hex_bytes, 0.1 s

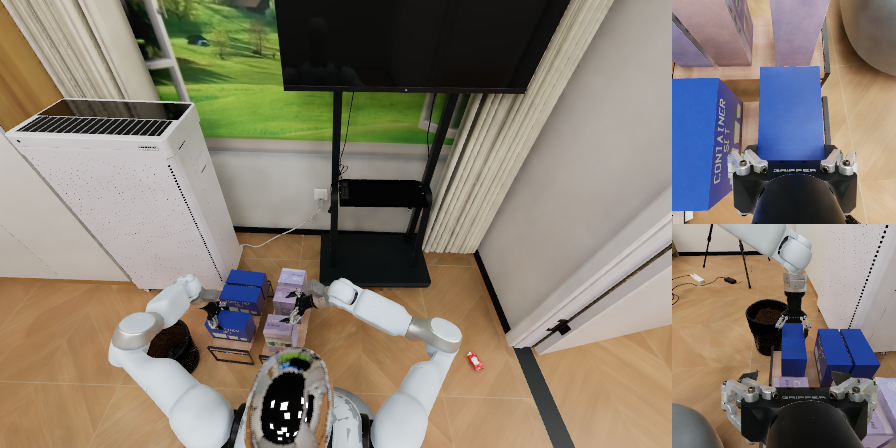R -181 1072 553, -78 62 8, 10 0 99, 102. L -476 1298 605, 29 96 -3, -12 0 -99, 83. Camera 1593, 2 72 70, 100 -3 0

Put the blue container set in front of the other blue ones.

8008008008008008000007EA800859800800800966
